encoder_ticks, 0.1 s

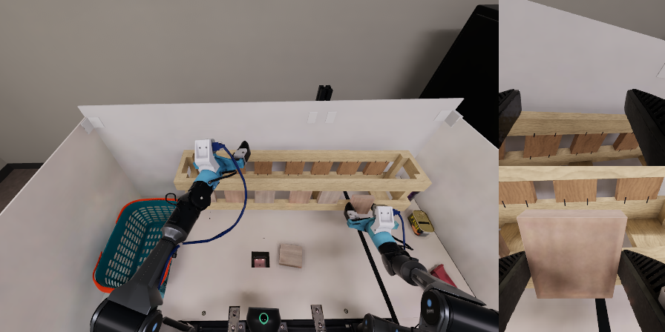R joints -23 81 -22 -29 -39 18, 380 -351 296, 95 -3 -31, -4 -100 -1, 77. L joints -18 82 -73 -44 1 28, 469 140 539, 95 -30 -10, -26 -93 27, 94. Camera -49 71 1009, 67 1 -74, -1 -100 -2
1790,2967,1794,1722,1603,2252,77,1844,2980,1219,1546,2063,2368,94

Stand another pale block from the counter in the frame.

1793,2963,1792,1733,1587,2248,37,1844,2980,1219,1546,2063,2368,95
